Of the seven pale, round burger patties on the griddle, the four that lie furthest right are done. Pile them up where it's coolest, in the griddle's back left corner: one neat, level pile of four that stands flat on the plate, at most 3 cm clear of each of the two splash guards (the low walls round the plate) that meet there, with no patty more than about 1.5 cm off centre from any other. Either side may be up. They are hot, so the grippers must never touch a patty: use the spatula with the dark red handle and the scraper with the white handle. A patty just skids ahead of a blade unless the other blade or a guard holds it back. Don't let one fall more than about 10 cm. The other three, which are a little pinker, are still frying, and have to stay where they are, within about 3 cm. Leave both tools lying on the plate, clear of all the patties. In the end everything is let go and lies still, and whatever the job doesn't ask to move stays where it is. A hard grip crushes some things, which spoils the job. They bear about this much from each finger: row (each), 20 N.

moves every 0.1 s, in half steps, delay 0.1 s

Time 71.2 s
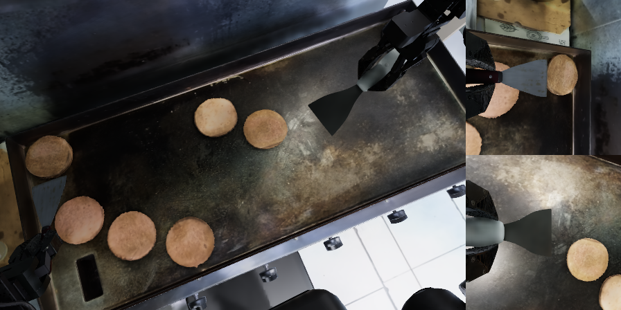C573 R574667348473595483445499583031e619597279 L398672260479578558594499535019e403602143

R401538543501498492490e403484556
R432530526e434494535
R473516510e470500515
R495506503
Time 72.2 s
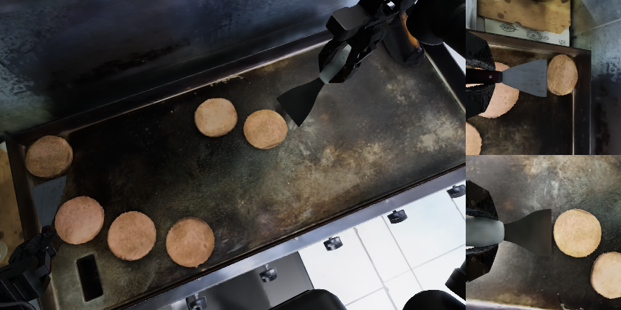C573 R557673356476596483444500583031e602594289 L398672260479578559594499535019e402603144

L566518568510530495490e471538543
L604526594516544491490e461552565
L636528605516556491490e461560586
L665528606515564492490e462564607
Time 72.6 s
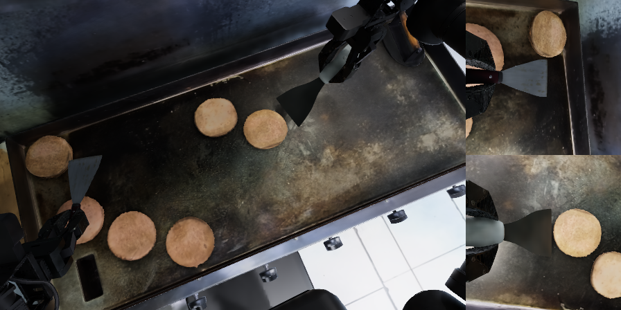C573 R557673356476596483444500583031e602594289 L414677275498573568599494510019e397610154

L686526594516570495490e470560621
L695524574513572498490e483550625
L693524548511570499490e493542626
L677524526509566503490e505530618
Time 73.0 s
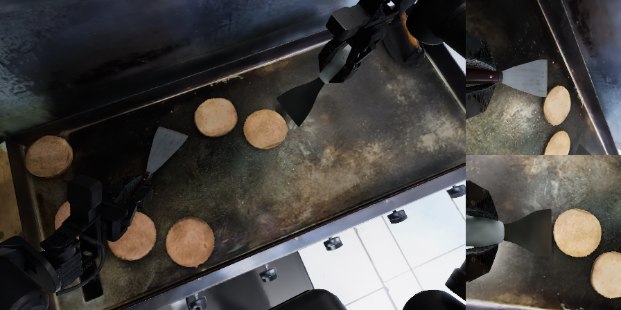C573 R557673356476596483444500583031e602594289 L451682293535566567591493459019e392622178

L646520511506556506490e511520601
L609516501504544506490e514512578
L564510498503526503490e510506546
L523504499501508503490e505502516
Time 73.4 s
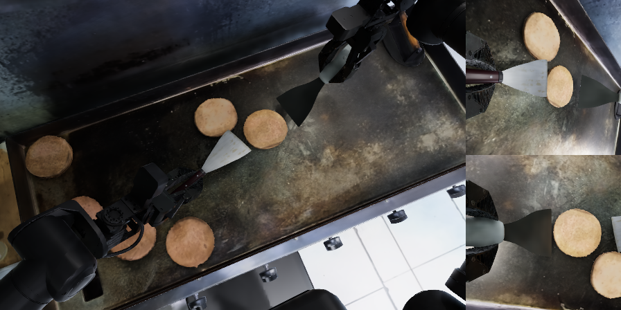C573 R557673356476596483444500583031e602594289 L478686295555565553570499429019e393626196

L506498502
hold
L502496501
L502496501
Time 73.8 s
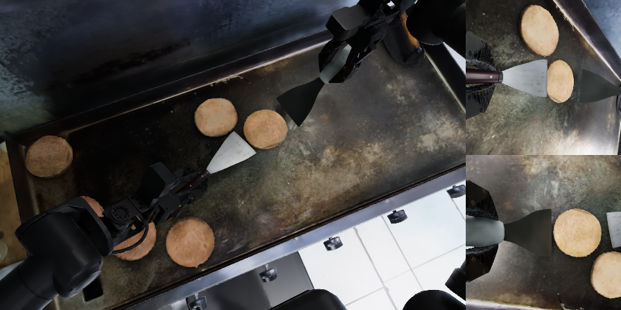C573 R557673356476596483444500583031e602594289 L480687295555565552569500428019e394626198

L502496501
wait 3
R503512499 L501512498
R503522499 L501524498
R505530497 L501534496
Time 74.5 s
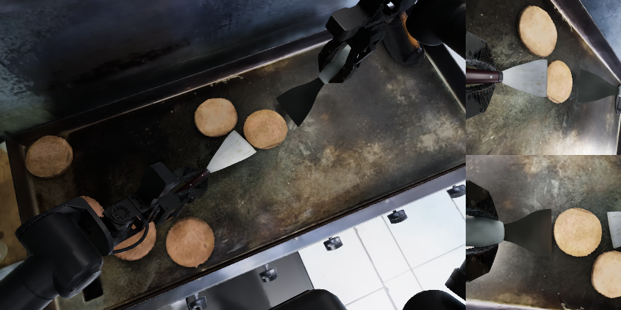C573 R557674356476596484444500583031e602594289 L480687296555565553569501427019e394627199

R503526497 L501532496498502499490
R503522499 L501524496492502504490
R503516499 L499518496488500511490
R497510497 L509506510493500508490
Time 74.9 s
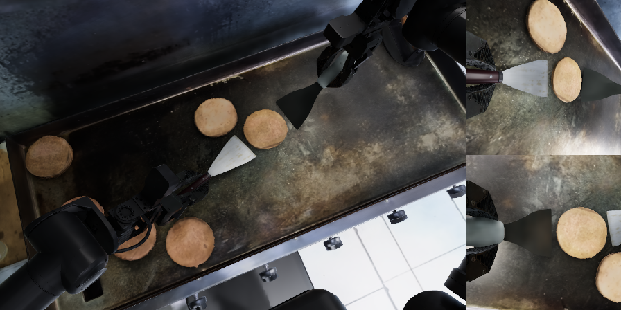C573 R557679356476596483444501583031e602596290 L480693295554568550568499427019e394628200

R490504492 L516500520
R489502490 L518500521
R489500490 L518500521
R488498492 L520500522
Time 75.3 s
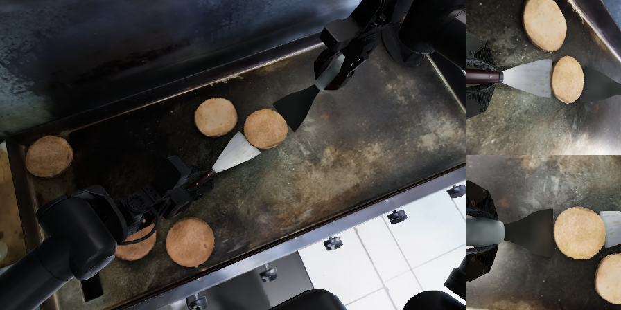C573 R555680354476596483444501583031e602596289 L484693298552570548568499427019e397628207

R487498489 L520500522
R487498489 L520500522
R490498492 L515500518
R490498492 L515500518
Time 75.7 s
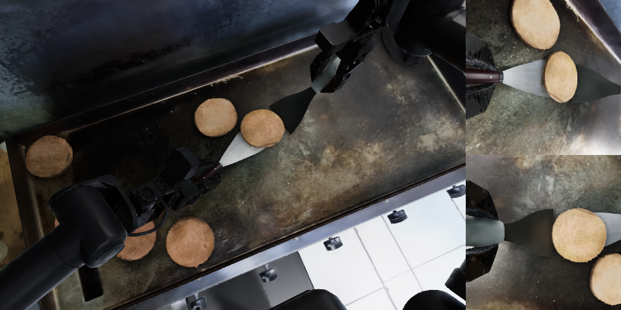C573 R553680353476596483444501583031e602594289 L488693302552570548568499427019e399629213

R488498492 L516500520
R486498491 L520500522
R486498491 L520500522
R484498490 L520498522
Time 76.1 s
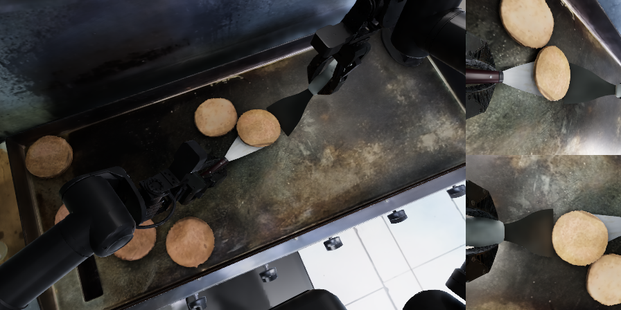C573 R551680351476596483445501583031e602594289 L492693305552570548568499427019e402630217

R484498490 L520498522
R484498490 L522498522
R488498492 L515500518
R500482500 L504486508509500492490
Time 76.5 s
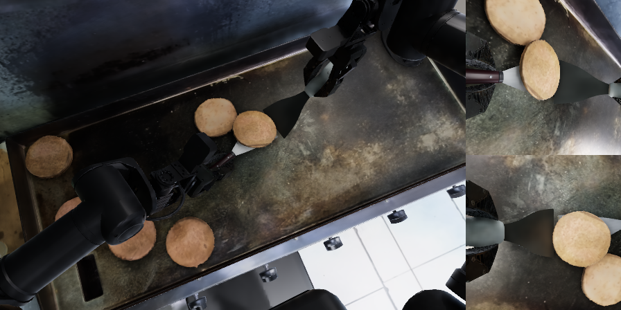C573 R548680350476596483445501583031e602593288 L496693309552570548568499427019e404631221

R510466508 L496474501516500484490
R518428516 L493452496518498479490
R521400520 L495432496518498479490
R511428518505500504490 L496452499512500489490
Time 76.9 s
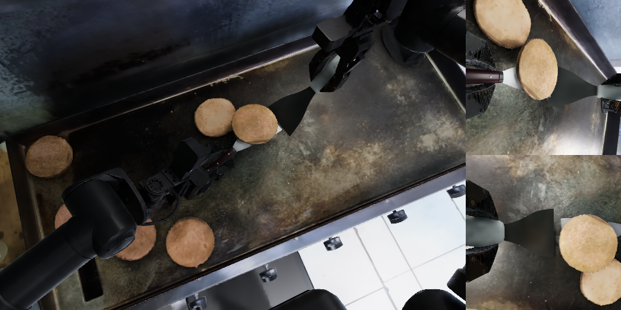C573 R552671350477596482444503583031e603591288 L496685310560558555568499427019e401632215

R501474511 L497486501
hold
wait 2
L491502501501496498490e497504491
L465504505499486491490e489512469
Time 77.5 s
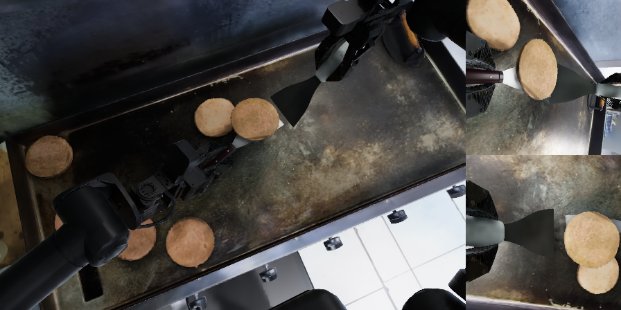C573 R552665352476596483444500583031e603589287 L496681310561554557568500427019e399632211

L425508509497472484490e481516437
L384516505496460480490e476516410
L348524495496450482490e475510386
L310534481494442485490e478496370
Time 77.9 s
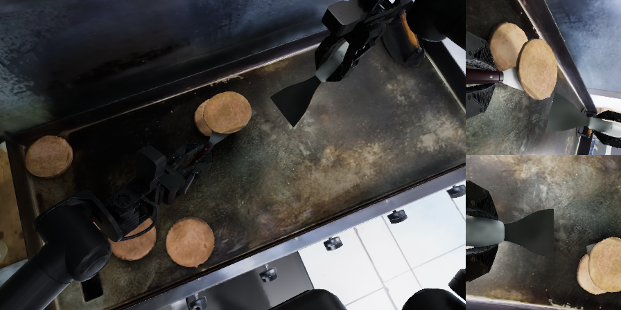C573 R552665352476596483444500583031e603589287 L478682311553549569582490444019e396634198

L288538460493438489490e484476364
L274542437491436495490e494452367
L276534419491440503490e500430382
L288524408490444511490e508414401
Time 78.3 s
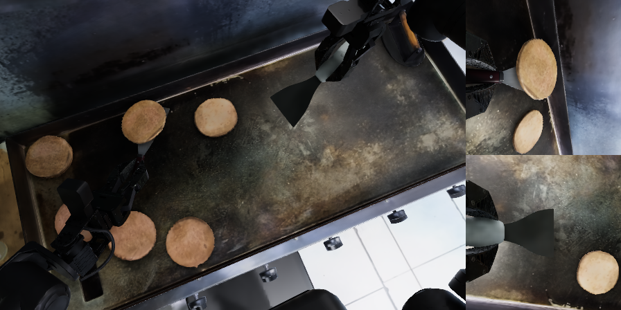C573 R552665352476596484444500583031e603589287 L434688303521549585598484485019e393628173

L310508407492452516490e513408424
L343492414492462516490e515406448
L379490426492470516490e514410471
L417492445493480515490e513432487
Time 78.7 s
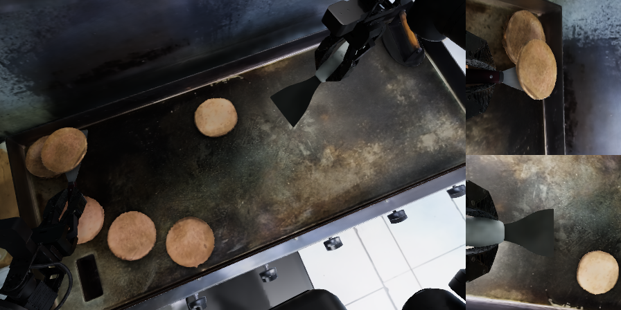C573 R552665352476596484444500583031e603589287 L397688286487553584598494519019e395611158

L455496466495490509490e508460496
L482496485497496503490e503482499
L495498496
hold
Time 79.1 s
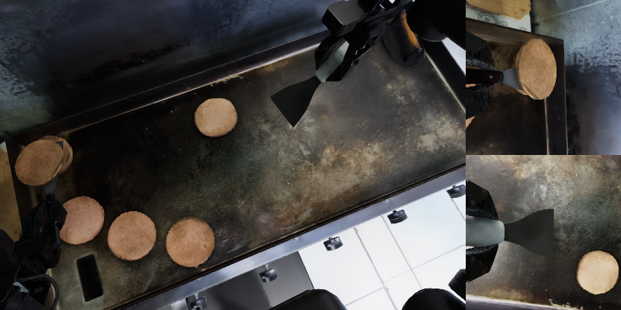C573 R552665352476596484444500583031e603589287 L389687280479555581597499525019e397603156

hold
hold
L496488511489494496490
L496476524475488492490
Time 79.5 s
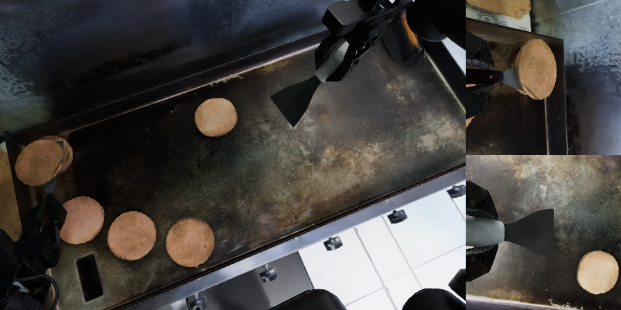C573 R552665352476596484444500583031e603589287 L389688279479557579596499527019e396604157

L500452544477490492490
L497446547479490493490
L495450545478488490490
L497450547479488489490
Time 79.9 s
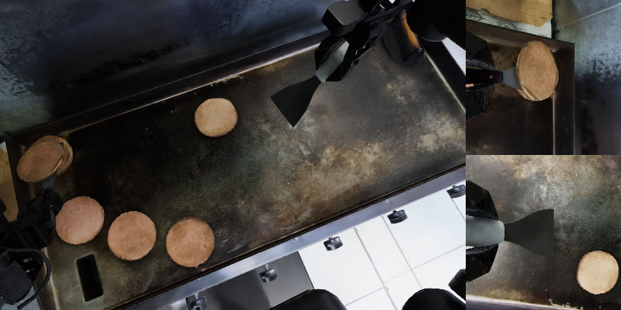C573 R552665352476596484444500583031e603589287 L388684283476575562593501536019e394615165

L496444549477494486490
L494440549475500485490
L498454525484500490490
L505474497493500496490
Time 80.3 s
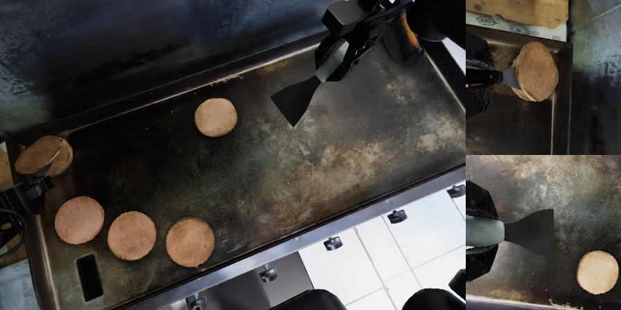C573 R552665352476596484444500583031e603589287 L388675290481587545592500539019e393632188

L508494477494500498490
L508500471492500497490e492470478
L510498472492500497490e492468478
L505496472494500500490
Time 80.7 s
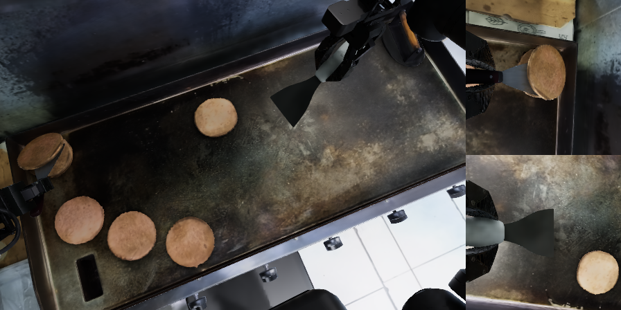C573 R552665352476596484444500583031e603589287 L390673286484590541592499539019e392628189

L508500475
L509504473
L512506470
L512506470
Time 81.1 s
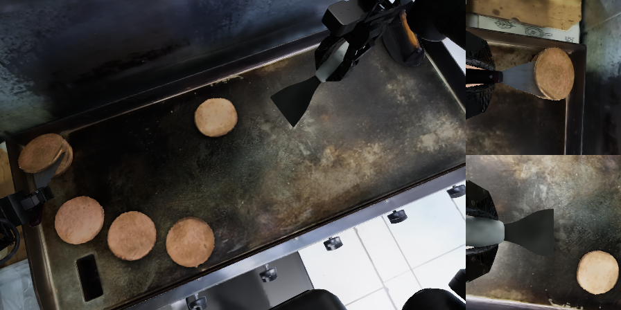C573 R552665352476596484444500583031e603589287 L391673281484591539592499539019e392625184

L512506470e498478463
L510506470e499476464
L507504473
L508506475501500503490
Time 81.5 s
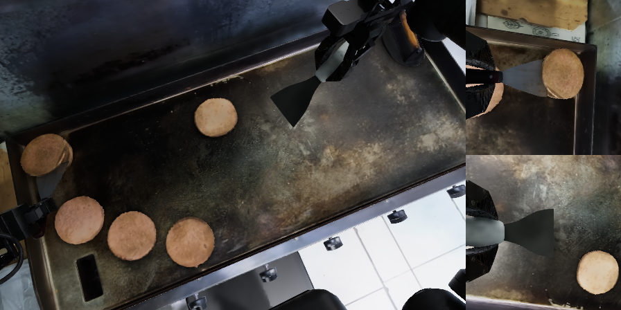C573 R552665352476596484444500583031e603589287 L393673275484591539592499539019e392621176

L511512472504500501490
L508512469505500504490
L508512469505500504490
L508510477
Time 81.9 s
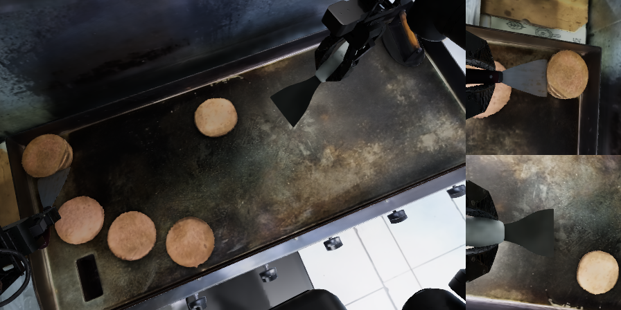C573 R552665352476596484444500583031e603589287 L395675270483589543592499539019e392617168

L506512477501500503490
L508512475503500503490
L510514472503500503490
L508514475
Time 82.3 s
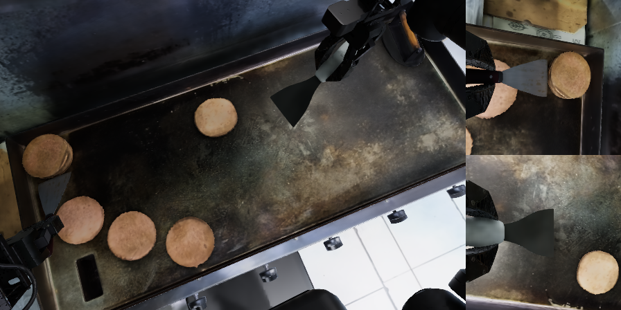C573 R552665352476596484444500583031e603589287 L397676266481587546592499539019e394612160

L508512477502500501490
L506510483
L511478479515504507490
L520446479528508511490
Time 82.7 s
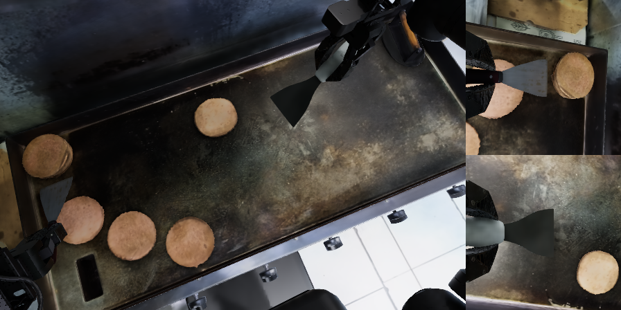C573 R552665352476596484444500583031e603589287 L399676263480585550592499539019e397607154

L511460480516504510490
L505492491
hold
hold
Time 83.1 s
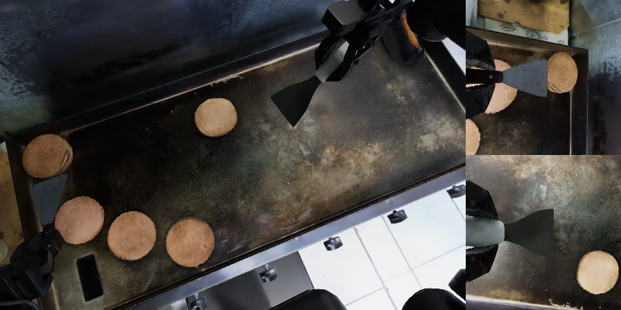C573 R552665352476596484444500583031e603589287 L400670261477578558593500536019e403601144

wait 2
R472510509499506504490e480504510
R407536532495518509490e434516533
R358566541492526510490e393532548
R373572525492520506490e404536540
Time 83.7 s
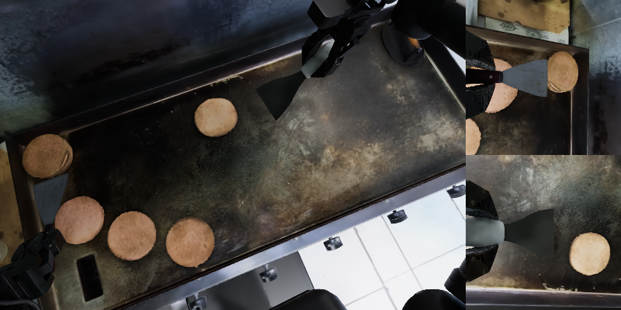C573 R540668357468594485453498588031e597591290 L400670261478579558593500536019e403601144

R442546504494508500490e451522520
R487516500
R501502503
hold
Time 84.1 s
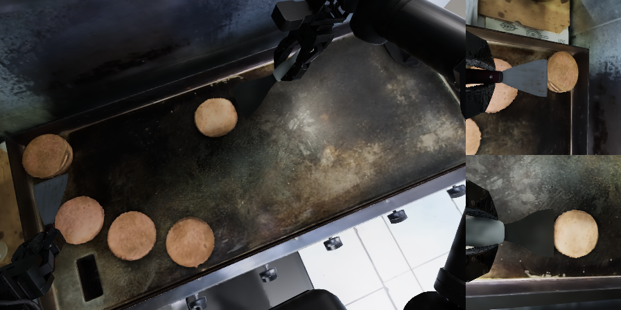C573 R528675359466593484458500591031e586594294 L400670261478579558593500536019e403601144

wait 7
L499500504503502499490e501500498
L501498517507504498490e497506503
L496496537510504495490e490514509
L498494556515508492490e485522520
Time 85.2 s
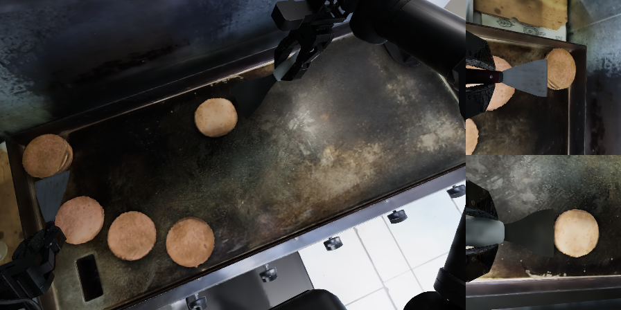C573 R528676359466593484458500591031e586594294 L401670263480577561594497534019e402602145

L499492571520512490490e481530525
L502490583523514489490e479534531
L505488592525518489490e476538540
L512488597524524491490e476540547
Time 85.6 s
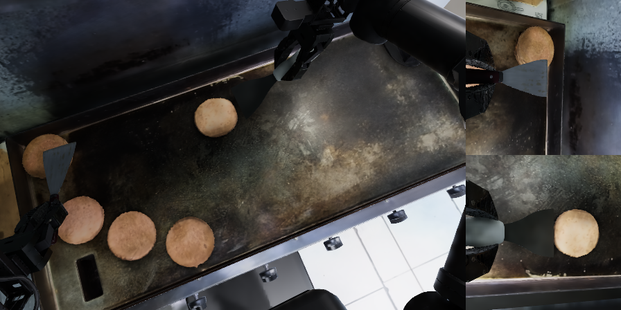C573 R528676359466593484458500591031e586594294 L402668279492568573596486523019e398608151

L520490597526526492490e477540556
L526490597525530494490e480538561
L537496592522536497490e482534568
L544498589519538500490e483530575
